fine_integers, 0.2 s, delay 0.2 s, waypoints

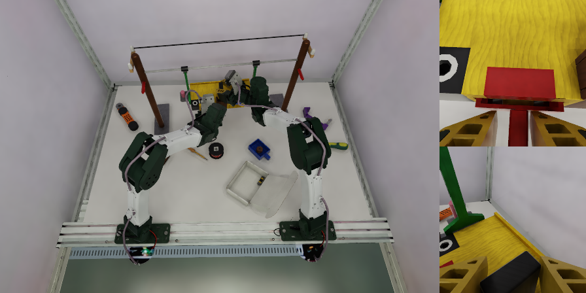R 529 5 210, 56 82 -11, 82 -55 15, 37. L 469 62 125, 86 9 -49, 12 -99 2, 24. Camera -172 10 950, 50 0 -87, -1 -100 -1
52894,489,20975,-17055,-10713,-16569,3703,46852,6222,12483,-26731,-1734,-15578,2438

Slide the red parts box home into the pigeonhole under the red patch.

51481,1597,19981,-16949,-10922,-15628,31,48066,6422,13568,-26648,-1838,-15863,2426
